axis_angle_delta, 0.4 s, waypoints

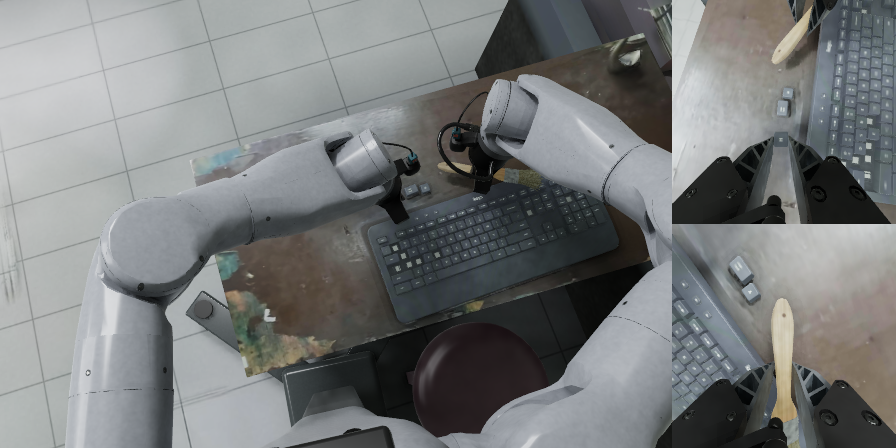R 413 -357 44, 0 0 -100, 90 -43 0, 18. L 398 -186 57, 10 -32 -94, -96 -28 0, 16. Camera 142 -29 990, 23 -5 -97, -21 -98 0

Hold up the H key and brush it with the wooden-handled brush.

right position: 0.5 0.7 0.1; rotation: -0.01 0.00 -1.00 9.6; gripper: 0.0
left position: -0.7 -1.0 1.6; rotation: -0.12 0.01 0.99 1.7; gripper: 0.0
